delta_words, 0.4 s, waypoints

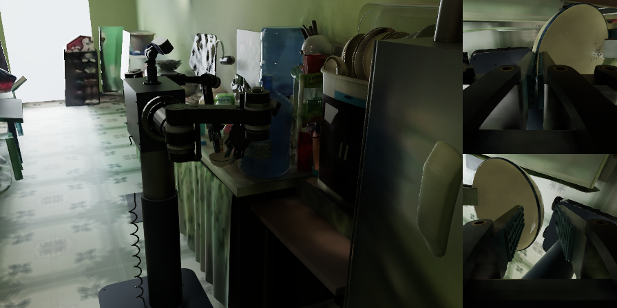R -6 671 1785, -30 86 42, 53 52 -67, 32. L -66 670 1892, 17 88 -45, 34 -48 -81, 3. Camera 908, 0 34 94, 100 0 0

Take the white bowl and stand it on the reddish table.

R left 4 down 8 away 4 tipaway 0 close 32 L right 0 tipaway 0 close 3
